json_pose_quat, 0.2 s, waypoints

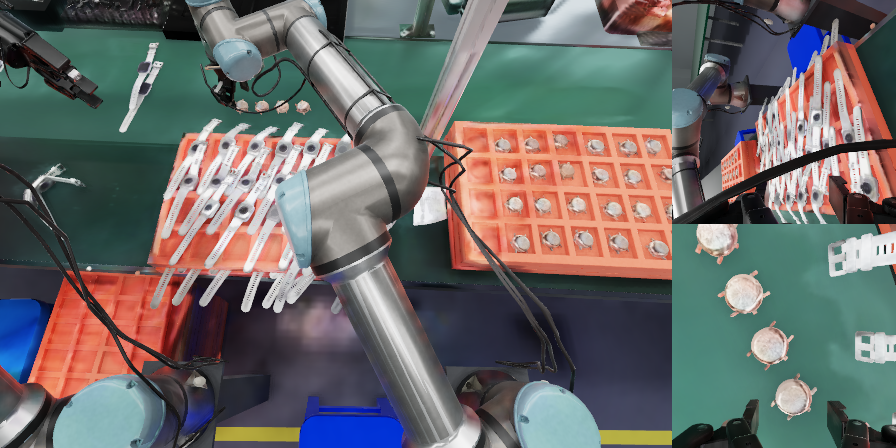R 732 264 45, 11 8 -99, -90 43 -6, 59. L 535 457 258, -37 -78 -50, 22 45 -87, 53. Camera 72 -6 755, 39 1 -92, 2 -100 0
{"right": {"position": [0.732, 0.264, 0.045], "rotation": [0.067, -0.535, 0.842, 0.004], "gripper": 0.059}, "left": {"position": [0.535, 0.457, 0.258], "rotation": [0.109, -0.191, -0.845, 0.488], "gripper": 0.053}}

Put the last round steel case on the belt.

{"right": {"position": [0.732, 0.264, 0.070], "rotation": [0.067, -0.536, 0.842, 0.004], "gripper": 0.060}, "left": {"position": [0.535, 0.457, 0.257], "rotation": [0.110, -0.187, -0.843, 0.492], "gripper": 0.052}}
